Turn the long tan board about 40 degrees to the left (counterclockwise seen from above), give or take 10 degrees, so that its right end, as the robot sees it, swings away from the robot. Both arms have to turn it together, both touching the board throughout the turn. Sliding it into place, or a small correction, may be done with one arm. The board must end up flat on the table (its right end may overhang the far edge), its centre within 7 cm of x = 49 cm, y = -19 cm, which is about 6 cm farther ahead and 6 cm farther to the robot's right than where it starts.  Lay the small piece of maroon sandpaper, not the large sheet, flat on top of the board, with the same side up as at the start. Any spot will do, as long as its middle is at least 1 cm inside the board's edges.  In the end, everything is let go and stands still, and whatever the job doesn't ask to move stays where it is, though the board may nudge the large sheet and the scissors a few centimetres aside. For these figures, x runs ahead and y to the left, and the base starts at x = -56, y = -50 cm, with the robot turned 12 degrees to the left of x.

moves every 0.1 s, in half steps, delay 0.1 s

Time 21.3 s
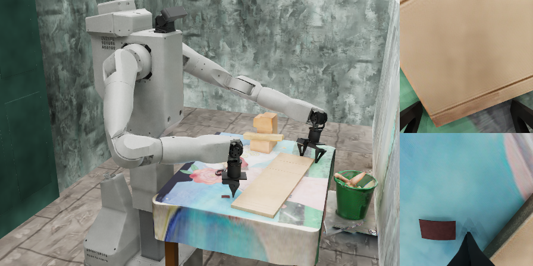C520 R535718656499600501600501499000e433655620 L637719752482598488440499580089e553645811 E500554

R518494491 L480498494e499496529
R517496490502498499500 L481498498
R516494483502496499500e512478488 L484500499500494500500
R521492474502494499500e515474486 L480500496500492500500
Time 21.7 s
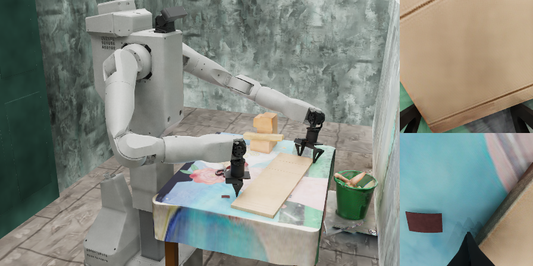C520 R539717655500600501600500500000e436654620 L634719751484598488440500580089e553645815 E500554

R528488462499492498500 L475502494498490501500
R536490445498492496500 L467504491498488501500
R545492436497490495500 L462506489498486501500
R553492430497488495500 L458506491499486503500
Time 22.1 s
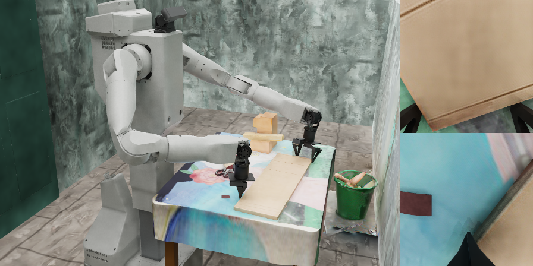C520 R542717649497600502600503508000e440651619 L631719751486598487434501575090e551646820 E500554

R557490433498488496500 L456508492499484503500
R545490454500492496500 L467508496499490503500
R546492458499490494500 L464508495500490504500
R550496452500486496500e538478500 L460506495500484504500
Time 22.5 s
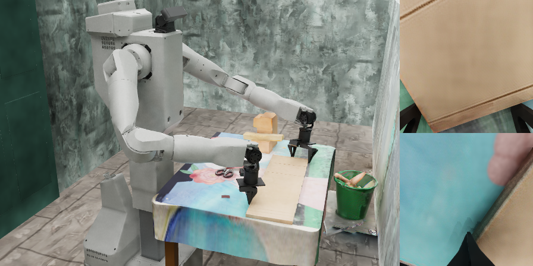C520 R550717637497600501599503516000e445649619 L626719749488598485427502568090e549648825 E500554

R545494463500492496500e532478498 L464504495500488504500
R552486460499492494500 L459506493499490503500
R558490455500486496500 L456504492499486503500
R550492470501490493500 L464504495499490503500
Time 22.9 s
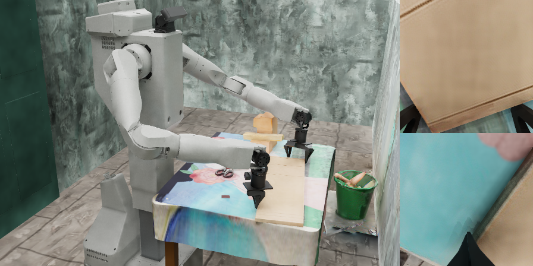C520 R556717629497600501597503524000e451646619 L621719748490598484420501560090e547649829 E500554

R553492472501492493500 L463504493500490504500
R556494469501486497500 L457502494502484504500e490500525
R573492463500484496500 L447504492500482504500
R577490466501482493500 L446504490499484503500
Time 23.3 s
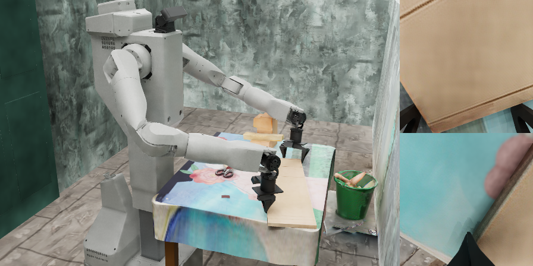C520 R565717621497600501594502533000e460644622 L615719747491598483414501551090e544650833 E500554

R576492474502482495500 L447504492499482503500
R574496478503484496500 L446506493500482504500
R573494485503484496500 L446508493500484504500
R576492492502484495500 L445506491500484504500
